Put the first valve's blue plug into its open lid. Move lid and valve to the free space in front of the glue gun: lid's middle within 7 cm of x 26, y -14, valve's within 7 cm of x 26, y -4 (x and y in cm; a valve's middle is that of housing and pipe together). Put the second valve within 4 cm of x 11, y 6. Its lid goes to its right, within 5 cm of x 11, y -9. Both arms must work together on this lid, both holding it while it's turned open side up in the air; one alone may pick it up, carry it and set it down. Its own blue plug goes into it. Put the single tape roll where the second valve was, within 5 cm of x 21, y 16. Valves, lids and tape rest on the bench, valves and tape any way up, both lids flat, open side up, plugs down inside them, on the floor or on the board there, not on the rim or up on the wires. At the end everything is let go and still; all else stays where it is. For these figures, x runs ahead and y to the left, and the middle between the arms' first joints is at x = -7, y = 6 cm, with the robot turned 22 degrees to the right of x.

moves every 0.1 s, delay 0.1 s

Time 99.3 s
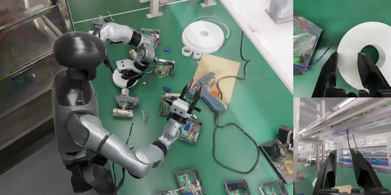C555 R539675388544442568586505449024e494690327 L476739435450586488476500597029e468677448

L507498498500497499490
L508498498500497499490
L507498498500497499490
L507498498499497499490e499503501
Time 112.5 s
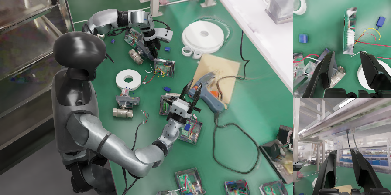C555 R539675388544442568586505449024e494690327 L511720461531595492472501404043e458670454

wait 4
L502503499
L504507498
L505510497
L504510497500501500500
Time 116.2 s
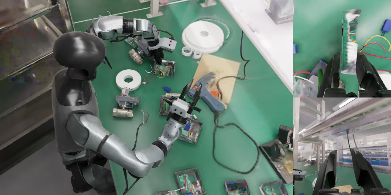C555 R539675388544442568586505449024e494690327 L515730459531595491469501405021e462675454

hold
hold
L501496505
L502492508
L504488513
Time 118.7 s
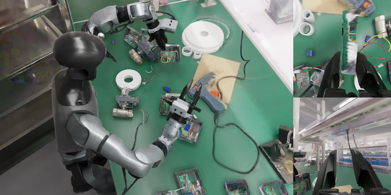C555 R539675388544442568586505449024e494690327 L519706457545588484469498405021e459666452

L506491482494502490490
L507490481494503489490
L507489480493503488490e490511509
L508489480493503488490e492511507
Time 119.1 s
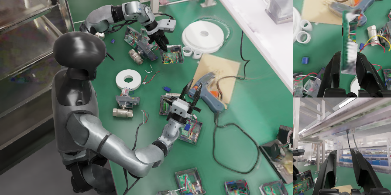C555 R539675388544442568586505449024e494690327 L521705453555581478468496405021e455668455

L508486480494503487490
L508483481494502486490
L508486479493503487490
L507487481494503488490
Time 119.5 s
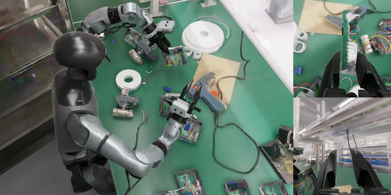C555 R539675388544442568586505449024e494690327 L523703448564572472466493406021e452671458

L507486482494503487490
L506486482494502487490
L506486481493502487490
L506485481493503488490
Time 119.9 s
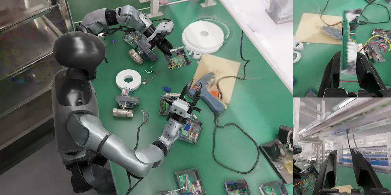C555 R539675388544442568586505449024e494690327 L525700442572561466463492407021e449673459

L506485482493502488490
L506485483493502487490
L506485482493502486490
L506485484494502487490e497512503
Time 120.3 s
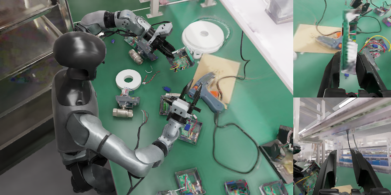C555 R539675388544442568586505449024e494690327 L527698437578549461461490409021e447676460

L506483483494502487490e499512502
L506479484494502485490
L506477482494502484490
L505482484494502487490
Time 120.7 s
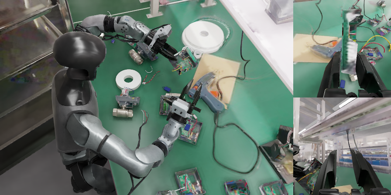C555 R539675388544442568586505449024e494690327 L529696432583536457458488410021e446679461

R501499498499501497500 L505483484494502487490
R502499497498502495500 L505484483494502487490
R502498496497503493500 L505484483494501486490
R502498496497503492500 L505484484495501487490
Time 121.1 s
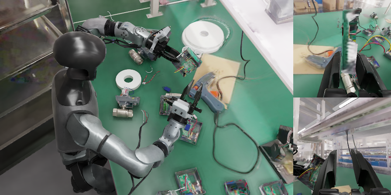C555 R539675388543441568585502448024e494690327 L532693427586522453455487412021e447682461

R502498496496503491500 L504484485495501487490e506517499
R503498495496504491500 L504484485494502487490e507519498
R503497495496504490500 L504483485494502486490
R502497495496504490500 L504477487496501485490
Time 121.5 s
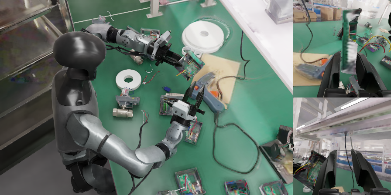C555 R541674386541440569582491444024e494690327 L534691421587508451452486413021e449688460

R502497496496503492500 L504481487495500486490
R501497497497502493500 L503484487495501486490
R502497497497502494500e499505500 L503484485494501486490
R502497497498502494500e498506500 L503485488495501487490
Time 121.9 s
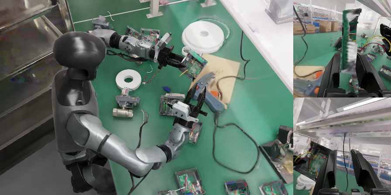C555 R541674384538440570580483442024e495690328 L536687417586495450450487415021e452692459

R501498499499501497500 L503486489495500488490
R500497500 L503488491496500488490
R500499501 L503489490496500489490
L503489491496500490490
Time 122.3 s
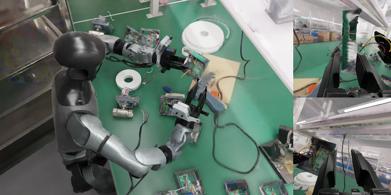C555 R542673384536439571578478441024e494692328 L537683411584478450447488416021e456697456

L501490493497500491490
L501491493497500491490
L501492493497500492490
L501492493497501492490
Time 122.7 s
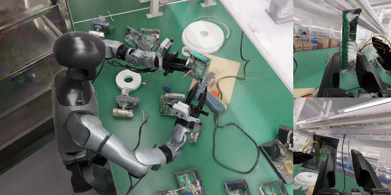C555 R542673384536439571578478441024e494692328 L539681408581468451445489417021e460701453

L500492494498501493490
L500492494498500494490
L499493495498500494490
L499493495498500494490
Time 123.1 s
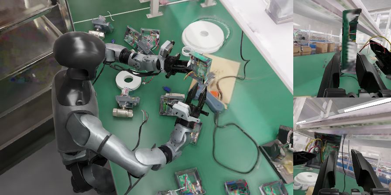C555 R542673384536439571578478441024e494692328 L540680406579462451444490418021e462703450

L499493496498500495490
L499494496499501495490
L499494496499501496490
L499494496499501496490
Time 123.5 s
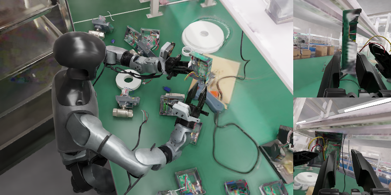C555 R542673384536439571578478441024e494692328 L540679405577457453444490418021e463704448

L498493495499501495490
L498492494499501495490
L498492495499501495490
L498492495499501495490e503506493
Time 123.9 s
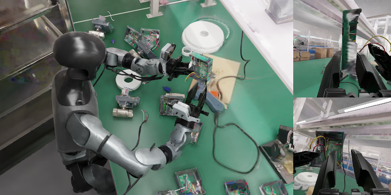C555 R542673384536439571578478441024e494692328 L541679404576455453443490418021e464706446

L498491494499501495490e504506492
L499492495499501495490
L499493498499500495490
L498493498499500496490
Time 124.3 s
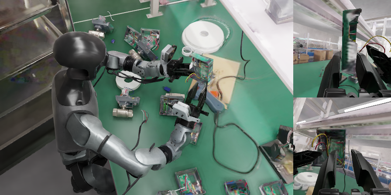C555 R542673384536439571578478441024e494692328 L541678402574451453442491419021e466707444

L497493499499500496490
L497494499
L497494499
L497495499
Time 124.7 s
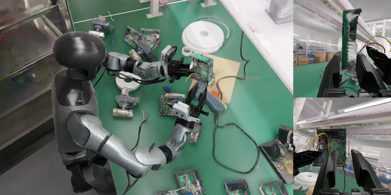C555 R542673384536439571578478441024e494692328 L541677402573450454442492419021e466708443

L497495499
L497494499
L497494499
L497495499
L497495499
L497495499
L497495499
L497495499
L498495499
L498496498
L498497498
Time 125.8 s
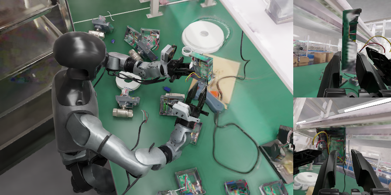C555 R542673384536439571578478441024e494692328 L541676402572449454442492419021e466708443

L499498499
L499498499
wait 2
R506495507502500500500
R511491513503500500500
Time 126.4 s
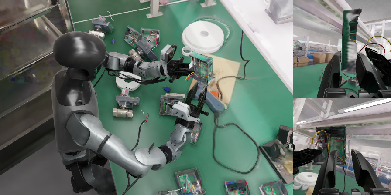C555 R542673384536439571578478441024e494692328 L541676402572448453442493419021e466708443

R513490512504501501500
R514489509503503501500
R512488510
R511487512
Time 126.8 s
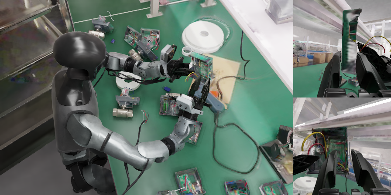C555 R545670390535437569578480441024e497692334 L541676402572448453442493419021e466708443

R511486510
R508492506501501501476
R505497501500501501476
R502499499500500501490
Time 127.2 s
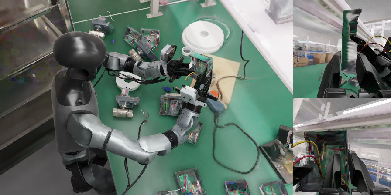C555 R547666394536436568578480441010e498691337 L541676402572448453442493419021e466708443

hold
hold
hold
hold
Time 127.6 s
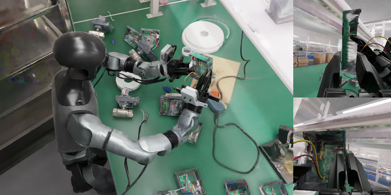C555 R548666393536437568578480440003e498690337 L541676402572448454442492419021e466708443

hold
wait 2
R501501501497501502498 L499502499497501503490
R500503501495501504498 L498503498494501505490
R499505502490502508498 L497506497490502508490
